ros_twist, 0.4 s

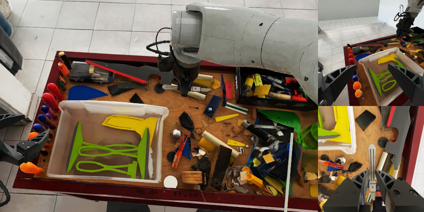R 460 26 105, 0 0 -100, 100 -1 0, 15. L 257 399 222, 72 -35 -60, -41 -91 3, 90. Camera 87 79 745, 42 4 -90, 8 -100 0

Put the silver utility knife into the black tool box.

right_twist: {linear: {x: 0.000, y: -0.004, z: 0.002}, angular: {x: 0.00, y: 0.00, z: 0.00}}
right_gripper: {position: 0.000}
left_twist: {linear: {x: 0.000, y: 0.000, z: 0.000}, angular: {x: 0.00, y: 0.00, z: 0.00}}
left_gripper: {position: 0.090}
